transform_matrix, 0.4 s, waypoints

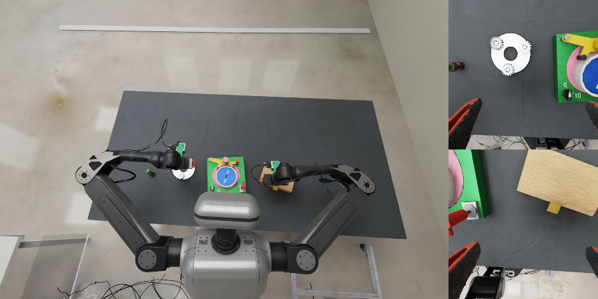R 301 -219 222, 9 1 -100, 1 -100 0, 97. L 361 210 303, 26 0 -96, -2 -100 -1, 97. Camera 78 5 1225, 37 1 -93, 3 -100 0
right matrix: 0.996 0.010 0.092 0.301 0.010 -1.000 0.006 -0.219 0.092 -0.005 -0.996 0.222; gripper: 0.097
left matrix: 0.965 -0.017 0.263 0.361 -0.019 -1.000 0.002 0.210 0.262 -0.007 -0.965 0.303; gripper: 0.097

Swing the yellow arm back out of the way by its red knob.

right matrix: 0.966 -0.020 0.257 0.357 -0.019 -1.000 -0.007 -0.189 0.257 0.002 -0.966 0.299
left matrix: 0.965 -0.018 0.262 0.361 -0.019 -1.000 0.003 0.210 0.262 -0.008 -0.965 0.303
